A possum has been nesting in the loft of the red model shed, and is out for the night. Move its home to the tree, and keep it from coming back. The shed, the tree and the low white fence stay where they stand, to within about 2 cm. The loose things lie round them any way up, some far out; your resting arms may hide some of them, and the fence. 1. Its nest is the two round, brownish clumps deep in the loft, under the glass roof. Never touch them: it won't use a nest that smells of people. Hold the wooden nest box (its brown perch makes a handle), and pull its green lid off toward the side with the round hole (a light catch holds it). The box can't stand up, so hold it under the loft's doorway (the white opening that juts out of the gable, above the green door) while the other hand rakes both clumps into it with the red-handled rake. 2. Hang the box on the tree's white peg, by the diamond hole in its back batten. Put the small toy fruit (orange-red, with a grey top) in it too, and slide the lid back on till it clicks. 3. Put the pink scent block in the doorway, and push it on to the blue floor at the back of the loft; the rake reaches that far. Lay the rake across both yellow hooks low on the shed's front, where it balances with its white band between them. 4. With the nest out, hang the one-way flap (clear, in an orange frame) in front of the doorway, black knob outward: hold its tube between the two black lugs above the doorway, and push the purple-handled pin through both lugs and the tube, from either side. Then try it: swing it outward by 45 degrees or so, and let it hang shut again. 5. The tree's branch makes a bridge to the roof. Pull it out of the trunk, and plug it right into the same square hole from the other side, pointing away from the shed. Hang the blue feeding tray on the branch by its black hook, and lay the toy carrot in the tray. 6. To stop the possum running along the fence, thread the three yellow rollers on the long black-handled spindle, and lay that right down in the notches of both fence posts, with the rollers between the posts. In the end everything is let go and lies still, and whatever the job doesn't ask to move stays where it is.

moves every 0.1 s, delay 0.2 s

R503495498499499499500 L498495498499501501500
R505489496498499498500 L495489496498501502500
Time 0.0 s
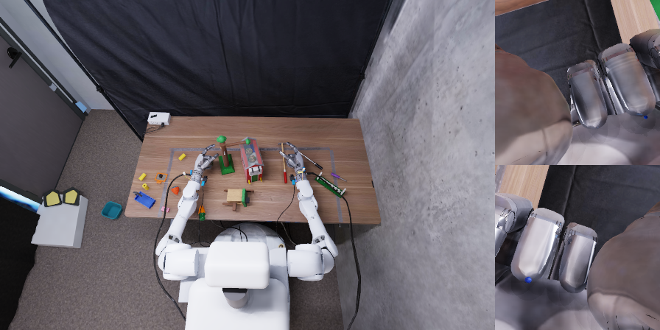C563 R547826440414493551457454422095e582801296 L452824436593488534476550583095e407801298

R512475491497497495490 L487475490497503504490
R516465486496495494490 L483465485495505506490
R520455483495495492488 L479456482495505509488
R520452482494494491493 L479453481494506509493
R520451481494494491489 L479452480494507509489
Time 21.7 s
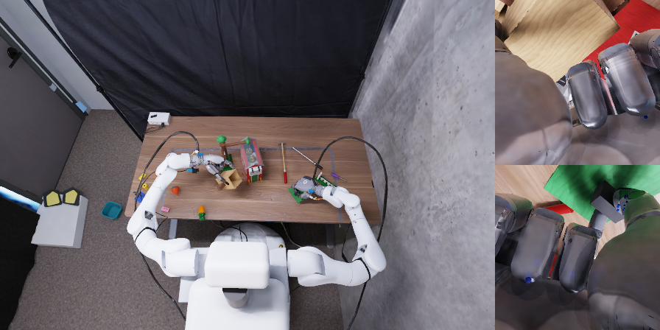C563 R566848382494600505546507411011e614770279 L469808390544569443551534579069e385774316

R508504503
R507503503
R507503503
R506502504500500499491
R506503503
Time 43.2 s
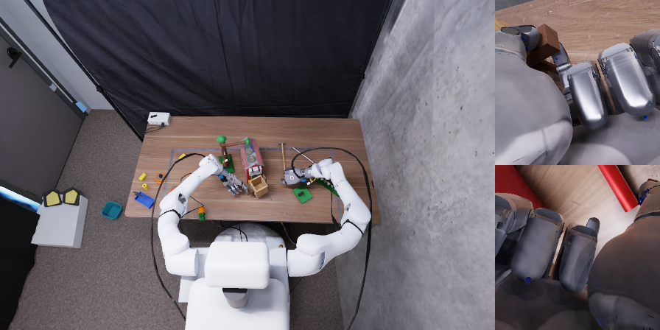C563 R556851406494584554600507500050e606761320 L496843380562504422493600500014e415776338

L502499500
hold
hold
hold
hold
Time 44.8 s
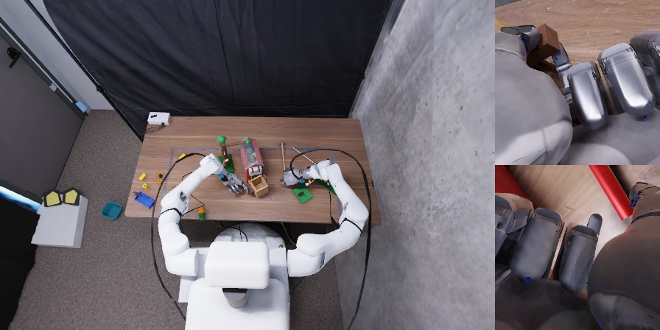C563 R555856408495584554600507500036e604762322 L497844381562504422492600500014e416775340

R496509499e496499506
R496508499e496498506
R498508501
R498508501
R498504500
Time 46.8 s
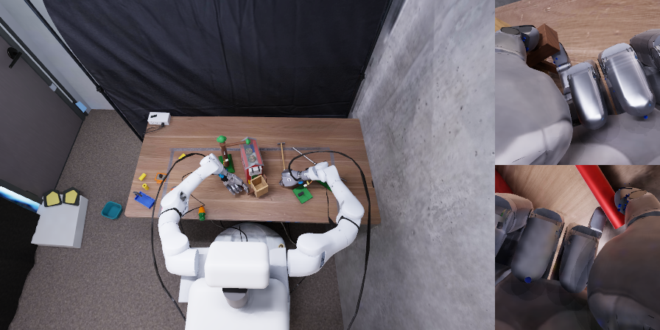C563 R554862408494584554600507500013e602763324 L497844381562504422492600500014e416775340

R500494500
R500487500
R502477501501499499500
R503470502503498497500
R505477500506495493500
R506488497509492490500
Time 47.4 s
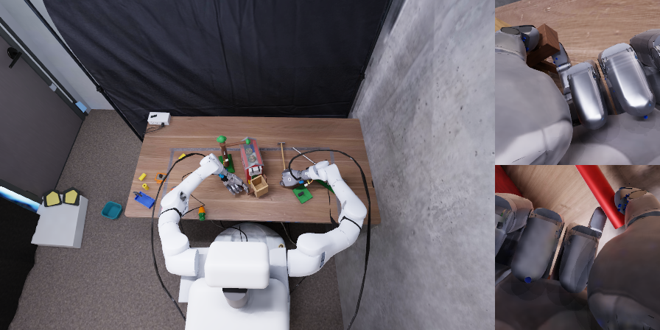C563 R554857407495584554600505501013e604761322 L497844381562504422492600500014e416775340

R507496493510491488500
R508498492510490488500
R504495490509491490500
R500492489508494492500
R492483486505498496500
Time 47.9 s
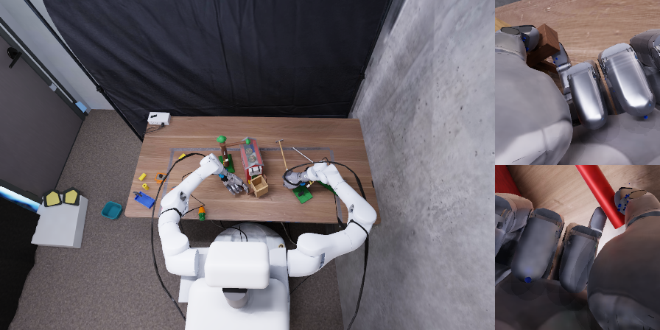C563 R559853405502575566598485514013e610755317 L497844381562504422492600500014e416775340

R486478481502501499500
R478468479499506505500
R473462478497509508500
R473459476496509508500
R472459473496508508500
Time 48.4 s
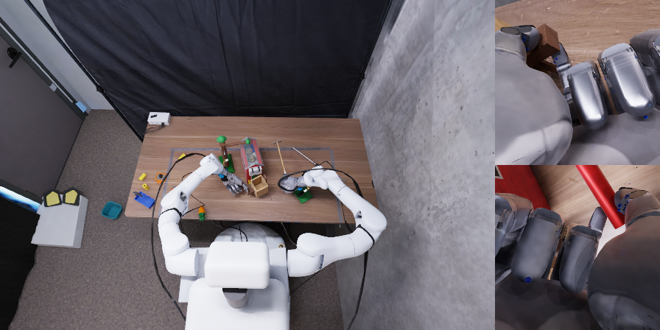C563 R552843396505573568598484510013e615749309 L497844381562504422492600500014e416775340

R474459470496505506500
R476460467496503504500
R477461465496500502500
R478462463496498500500
R479463462496497500500
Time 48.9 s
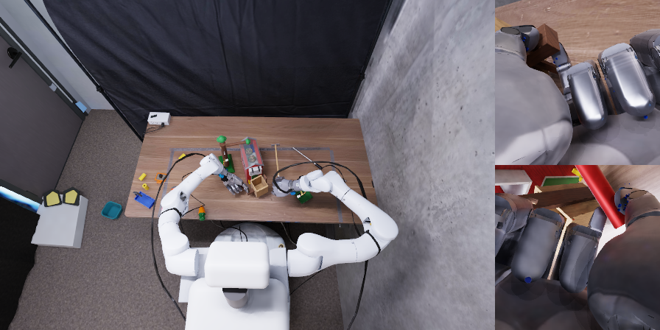C563 R538824379503580559600496500013e619741301 L497844381562504422492600500013e416775340

R479463463497497500500
R480465462497497500500
R480466460497497500500
R480465461497497499500
R480465462496497499500
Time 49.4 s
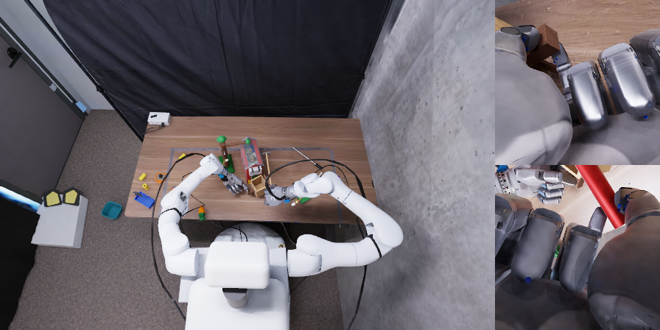C563 R527806359500586551600498505013e620737298 L497844381562504422492600500013e416775340

R480465463496497500500
R480465463497497500500
R482474467498498500500
R483482472499498500500e499503506
R490491483e498507505
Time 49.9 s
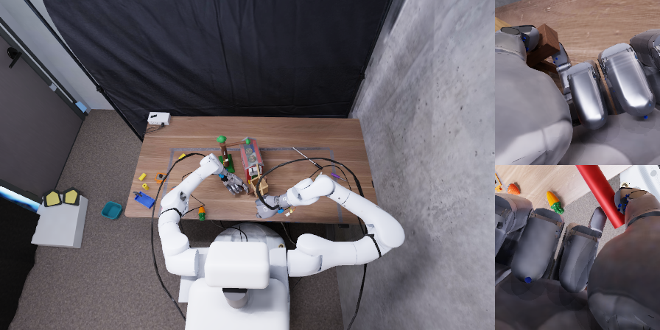C563 R516790338497591542600499509013e619735299 L497844381562504422492600500013e416775340

R491501487500500501500
R491508487500502502500
R493522487501502502500
R497533492502503502500e502520476
R499524493500502502500
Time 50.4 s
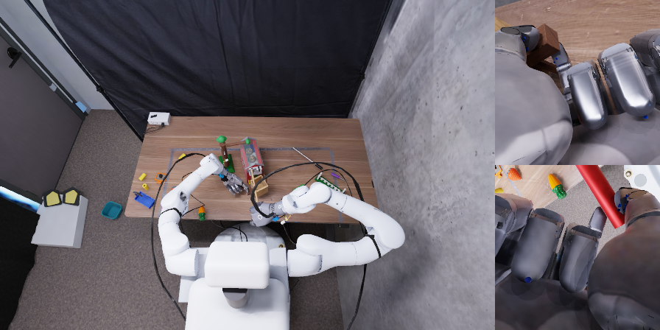C563 R510789330496590543600500509013e619736298 L497844381562504422492600500013e416775340

R499526497500503503500e500537483
R501533501501504502500e496559483
R499535499501505503500
R498524497500503503500
R499519497499502502500
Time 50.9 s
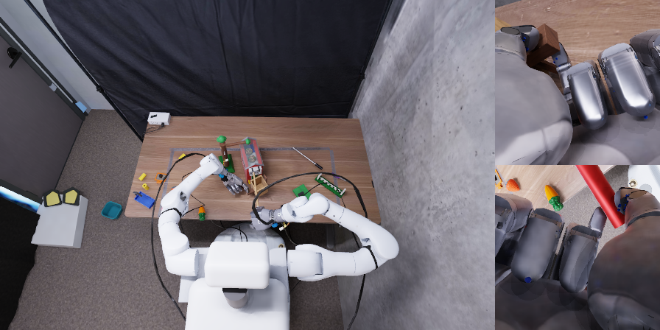C563 R510803331496588547600503504013e619751290 L497844381562504422492600500013e416775340

R500518500501502501500e490535485
R500518500e490534484
R499514499500501502500
R499511500
R499509498500501502500
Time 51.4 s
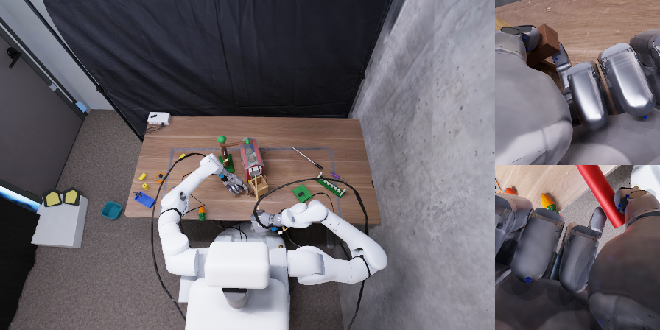C563 R510813331496587550600505501013e615768282 L497844381562504422492600500013e416775340

R499508500
R499507499500501501500e502498493
R500507500e503495494
R501507499500501500500
R500504499
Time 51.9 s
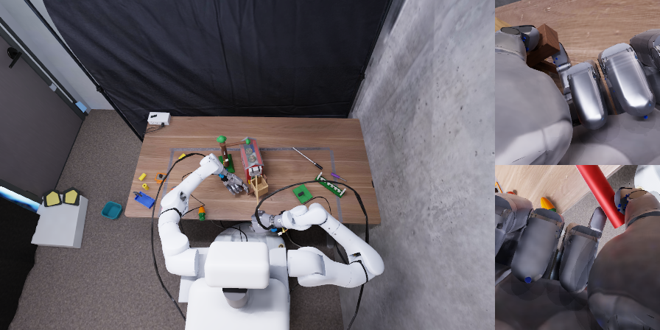C563 R510818332495586551600507499013e613773278 L497844381562504422492600500013e416775340

hold
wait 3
L500500501
L499499502
R499500501 L498499503500499501490
R498499501501501500500 L498500504
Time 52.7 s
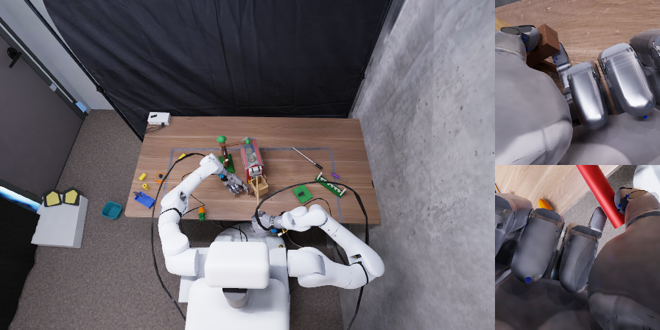C563 R511819332495586551600507498013e613773276 L497844381562504422492600499013e416774340

R499499502 L497500506500499502490
R499500502e503494499 L496499507e499490506
R499500503501501500500e503494500 L497498506500499502490e499489507
R499500503 L494500508501499504490
R499501505 L496500505
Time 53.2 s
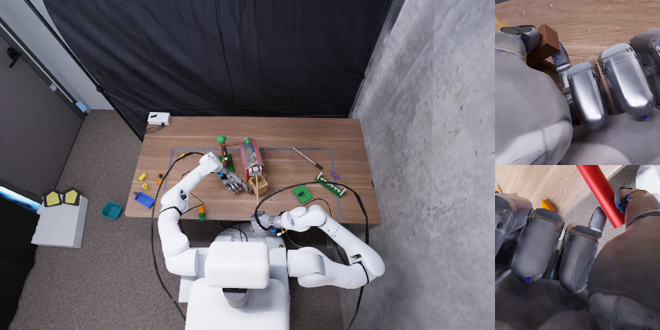C563 R510819332495586552600507497013e613772277 L496843384563505423491600499013e417773341

R499501508 L498501502
R498500509
R498500509
R498501509
R498501508
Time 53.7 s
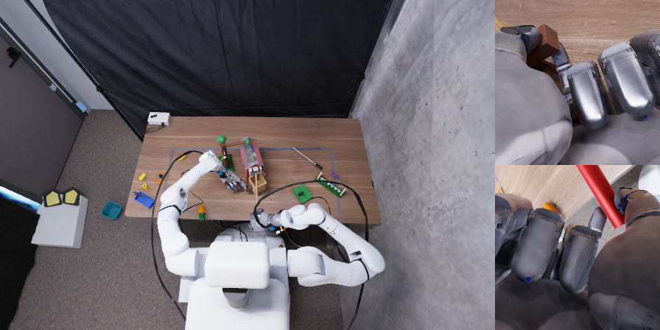C563 R509819335495585552600507497013e614771280 L494843385564507423488599499013e416770343

R498500508
R500500509 Le498494503
R503500513501498500500 Le498494503
R506500515500497500500 L497501501
R507500518501497500500
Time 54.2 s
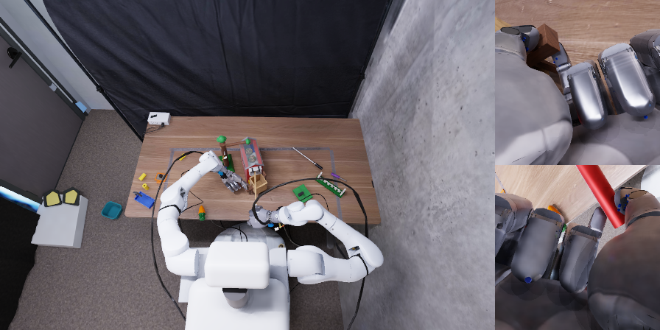C563 R507818339495585552600508498013e613771284 L495843385564507423489599499013e416770343

R507500520502496500500
R507503520502496500500e501494512
R507504520503496500500e502492510
R507506520504496499500
R506507520504496500500
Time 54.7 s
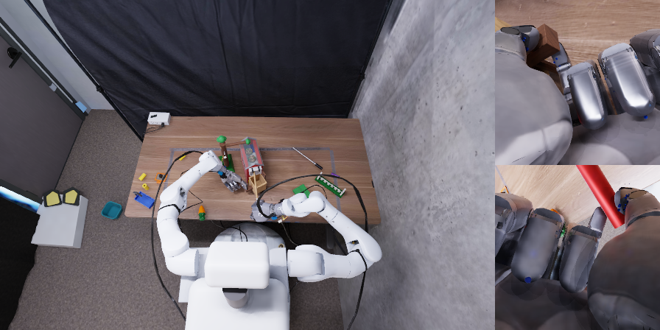C563 R510819347490584554600508505013e613771289 L495843385564507423488599499013e416769343

R504505521503497501500
R504503521502497501500e503489512
R503501521501497500500e504484517
R505501520501497499500
R503499519 Le499495502
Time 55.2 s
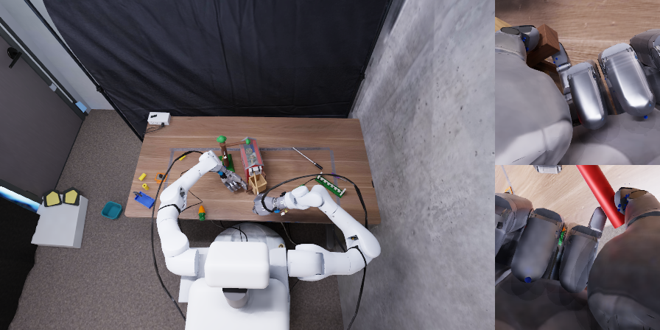C563 R513821357486580558599508513013e612770294 L495843385564507423488599499013e416769343

R502497518499498500500 Le498494503
R501497519e498490521 L497502501
R501497520499499499500e499487521
R501497520
R499497519499499499500
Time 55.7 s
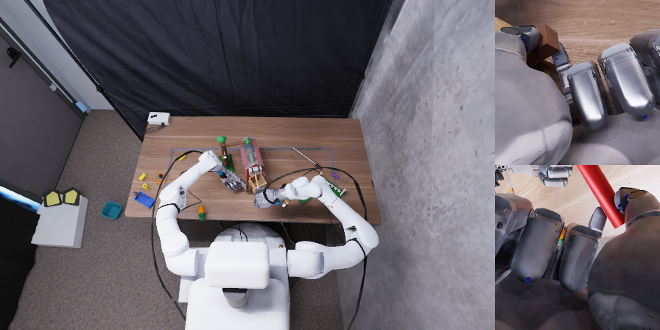C563 R514821366484581557598508516013e611768302 L494843385564508423488599500013e416768344

R498497520
R498497521499499500500e495490520
R497496521e495487521
R498497522
R499498515
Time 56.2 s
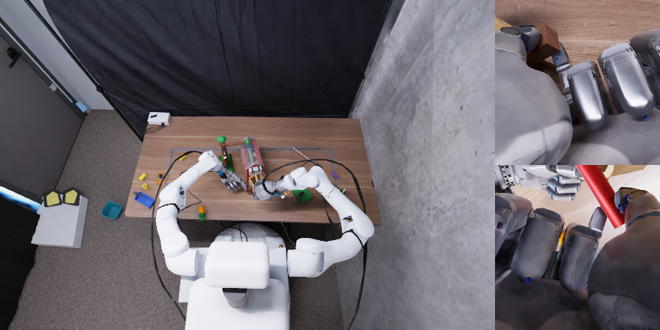C563 R513820375483582555598508518013e608766311 L495843385564507423488599499013e416768344

R498498511499500499500
R499499511e497488513
R498498512499500499500e499486513
R501499509
R500499508498501499500
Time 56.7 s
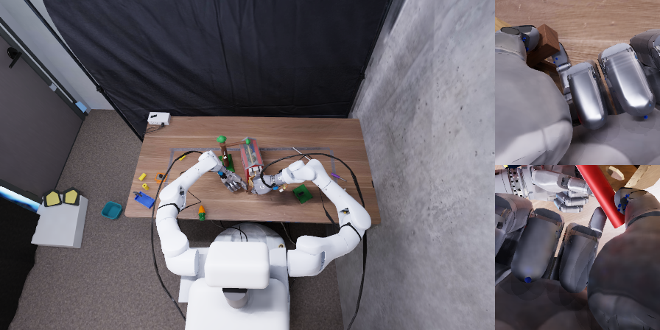C563 R511819381483583554598508518013e606763318 L495843385564507423488599499013e416768344

R499498507497500500500
R500497509498500499500e497488512
R500498508498501499500e499485510
R502499506
R503501504
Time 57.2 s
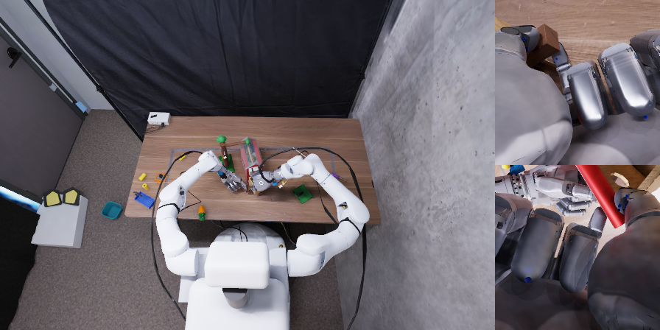C563 R510818384484585550598508518013e604760323 L495843385564507423488599499013e416768344

R503501502
R502500501
R502500502
R502500502
R502500501
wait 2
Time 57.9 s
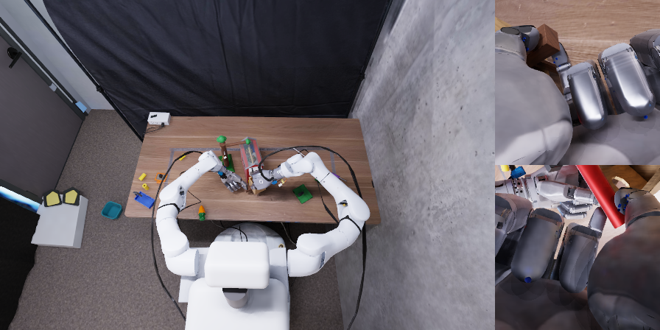C563 R511817385485585550598507518013e604758324 L495843385564507423488599499013e416768344

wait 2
R500501500
R500502500
R500505500
R500507499
R499509498e502495500
R499510498e503494500
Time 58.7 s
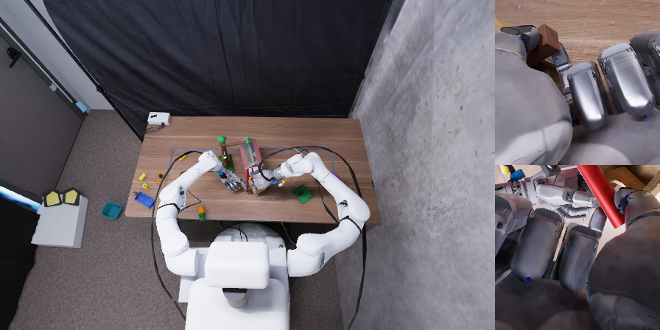C563 R511818386485585550598507517013e604757324 L495843385564507423488599499013e416768344

R501506496
R502503492
R503501486
R505501480
R505501475
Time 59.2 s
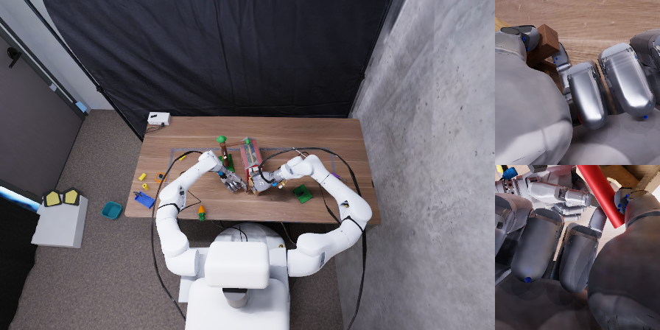C563 R511821384485585550598507517013e606756322 L495843385564507423488599499013e416768344

R505501474
R505501473
R506501473
R506501473
R506501473
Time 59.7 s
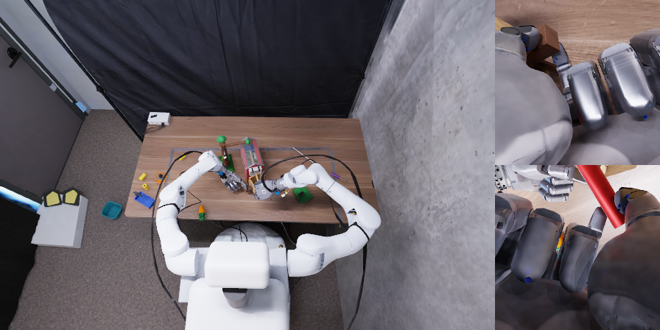C563 R514821372485585550598507517013e612753314 L495843385564507423488599499013e416768344

R505501473
R505501473
R504501474
R503502475
R502502480
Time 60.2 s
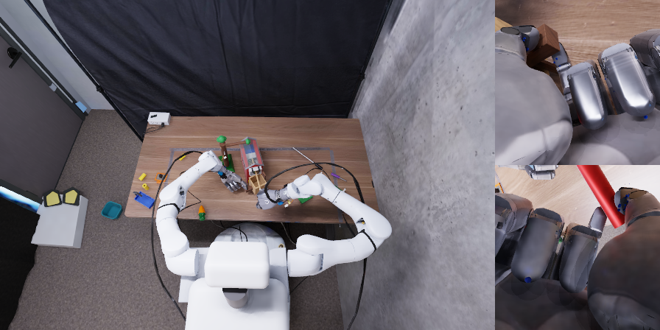C563 R517821360485585550598507517013e617748304 L495843385564507423488599499013e416768344

R502501484
R501500487500501500500
R500500488
R500501489e502499491
R500501491e501502491
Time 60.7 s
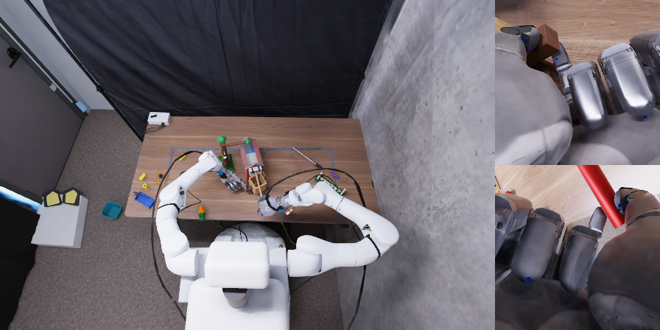C563 R518821352486585551598507516013e619743298 L495843385564507423488599499013e416768344

R501501491
R501501492500501500500
R500501492
R500502491
R500501491
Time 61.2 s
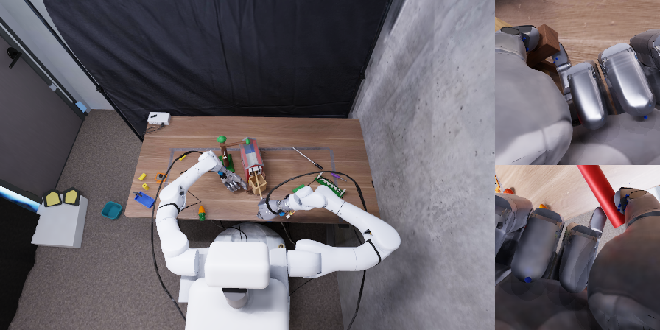C563 R518821348486585551599507515013e620743293 L495843385564507423488599499013e416768344

R501501491499501500500
R501501490
R501502490
R500502490500501499500
R500501489e500509488
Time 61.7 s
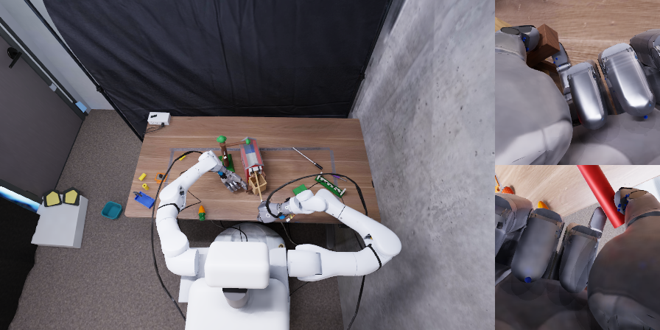C563 R518821345486585551599508514013e620745289 L494843385564507423488599499013e416768344

R500500488e500517486
R500500489499501501500
R499500487
R500500484500502500500e496533477
R500500482e494538475
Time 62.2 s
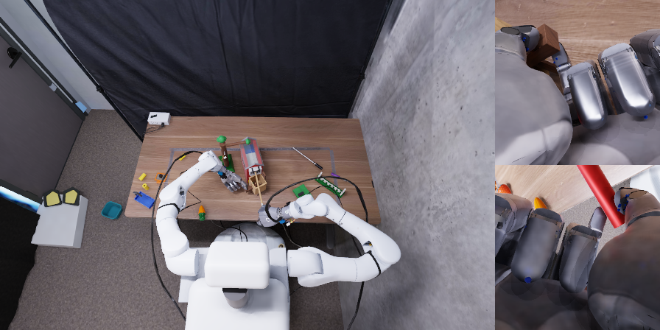C563 R518821340487585551599507513013e619750283 L494843385564507423488599499013e416768344

R498499482500502501500
R498497488
R498497492
R497493493500502500500
R495490490500504500500
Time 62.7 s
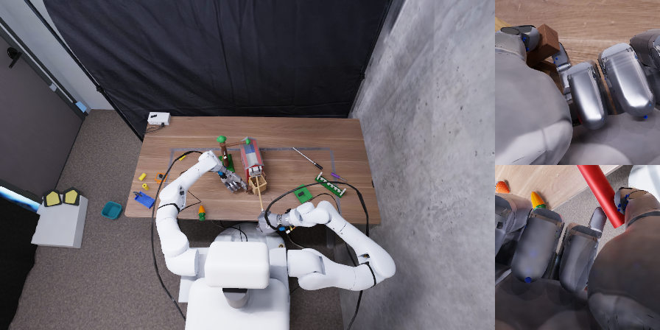C563 R518821333489585551599507510013e618761274 L494843385564507423488599499013e416768344

R493487488500504501500
R493487487500504500500
R496492492
R499498497e499505497
Re498506498
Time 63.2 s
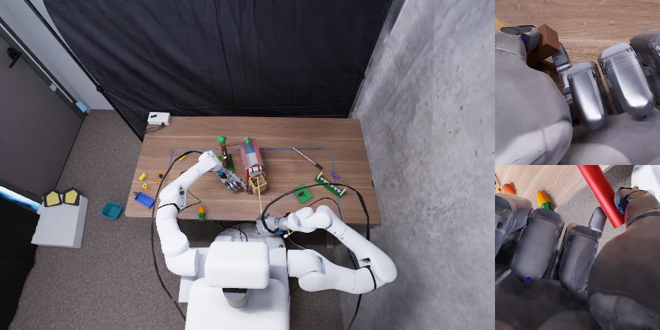C563 R515816328492585551600507504013e618761271 L494843385564507423488599499013e416768344

hold
hold
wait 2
R505496503500502501500
R510492506500504500500
R518485512500507500500
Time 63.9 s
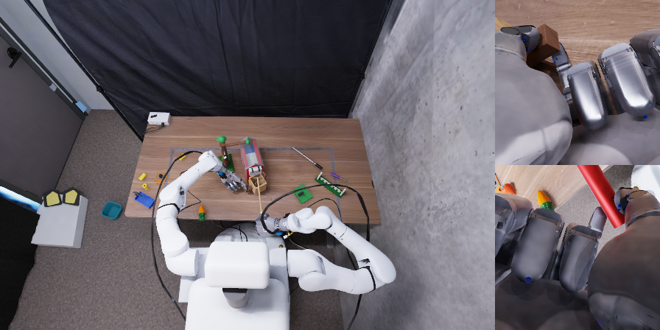C563 R515815328492585552600507503013e617762270 L494843385564507423488599499013e416768344

R524481516501510500500
R524482518501510500500
R526486518501510499500e501493486 L501500498
R530489520501511499500e501493485 L501500496
R531490519500512499500 L502500495
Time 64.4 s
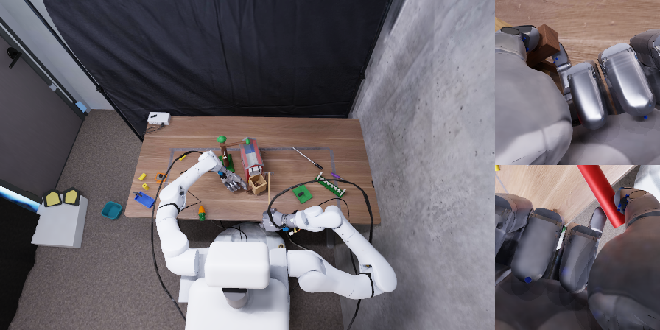C563 R524808333498585552599508491013e617763264 L494843385564507423488599500013e415768344

R531495519500512500500 L502500491
R532500520500513500500 L502500487
R533503520500513500500 L502500485
R519502511500508500500 L494491482501501498490
R507501504e502492496 L487482479502502497490
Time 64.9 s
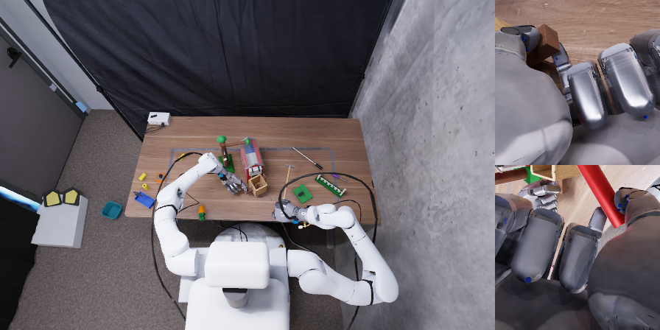C563 R539805342509585552595507470013e616762257 L495843382564508423488599500013e411768342

Re503489498 L480477482503503498490
L479474485503503498490
L479474487503503498490
L477474491503500498490
L475473493502497498490
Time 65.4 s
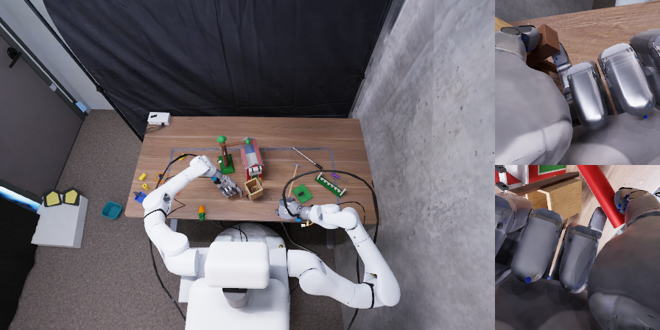C563 R542805344512585551594507465013e616760255 L487834373561508421492600504013e398766336

Re503491499 L483483497502497499490e480486489
Re503490499 L486490503501493501490e484489490
L485490508501489502490
L482490514500484503490
L484493515499482503490
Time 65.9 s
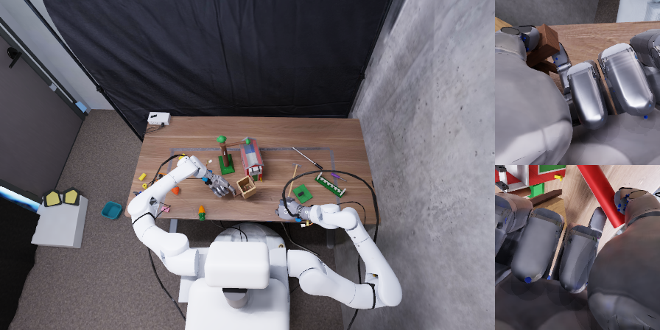C563 R542805344512585551594507466013e616759255 L479824372567509426493600506013e387761329

L486496515499482503490
L487497515500482502490e488498484
L489498514500481502490e487496484
Re502492500 L487501515500481503490
Re502491499 L490503512499482502490
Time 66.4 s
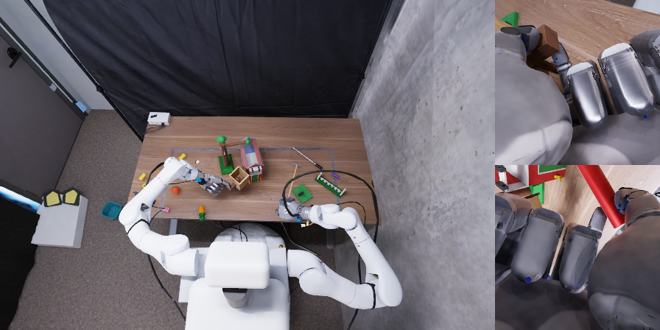C563 R542805344512585551594507466013e617758254 L473820380586511451488599501013e381761321

L493504510499482501490
L495507509499482500490e488495481
L497509507499482500490e488494480
L498512504499482500490
L502512502499482499490
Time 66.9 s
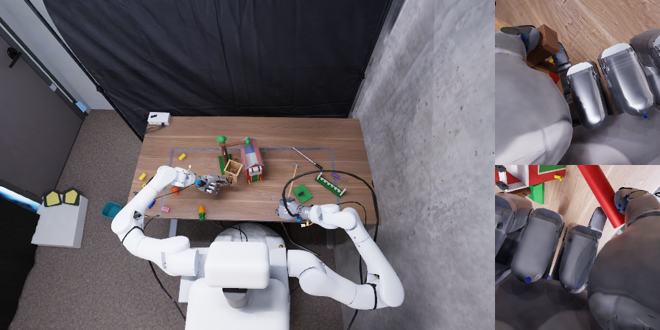C563 R542805344512585551594507466013e617756254 L470820387598511482488599496013e376760312

L503512502499482499490
L504511502499482498490
L504510501499484498490
L504509499499487499490
Re502494500 L503507499499489499490
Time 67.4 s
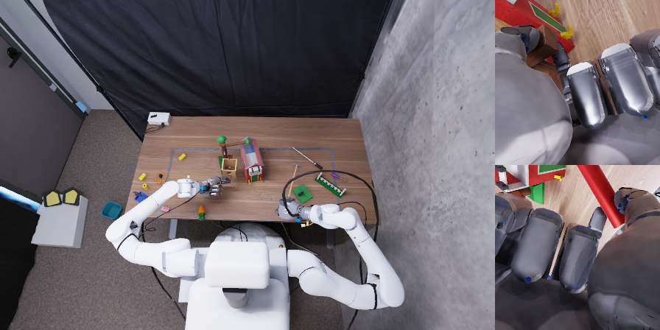C563 R542805344512585551594507466013e617756254 L470824391598509515492599492013e372761304

Re502493500 L504506501499489498490e503515490
L504506502499488498490e505518490
L505506501499488498490
L505504498499494499490
L504501497
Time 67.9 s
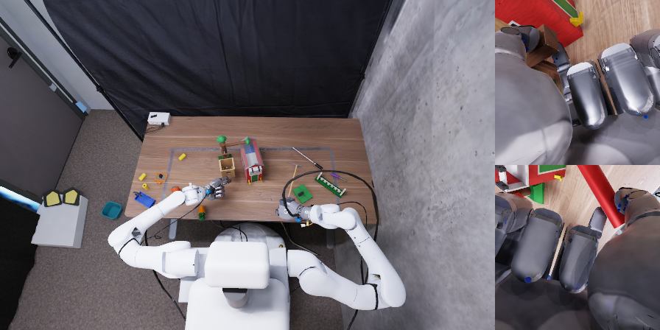C563 R542805344512585551594507466013e617755254 L471827393593508537496599489013e373765299

L502499499
hold
hold
hold
hold
